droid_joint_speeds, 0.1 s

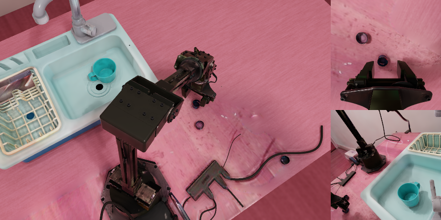R joints -64 8 29 0 53 1, 124 -254 48, 0 1 -100, 91 41 0, 41. Camera -123 2 723, 35 -23 -91, -55 -84 0

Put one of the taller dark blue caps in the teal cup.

[0.02, 0.15, 0.10, -0.06, -0.29, -0.03, 0.14]
